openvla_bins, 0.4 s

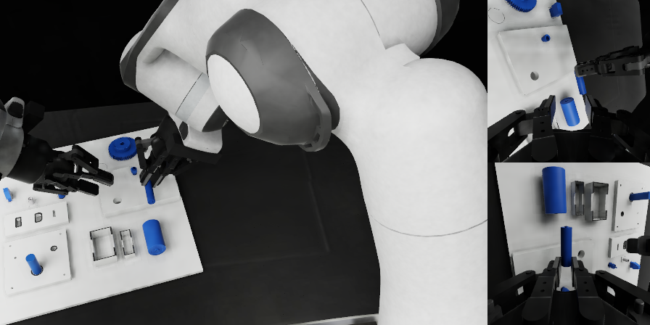R -172 27 1022, -51 67 54, -82 -19 -54, 13. L -259 36 960, 70 33 64, 71 -42 -56, 38. Camera 858, 0 -67 -74

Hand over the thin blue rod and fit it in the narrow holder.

120 120 133 122 113 140 1 138 124 135 113 121 115 113
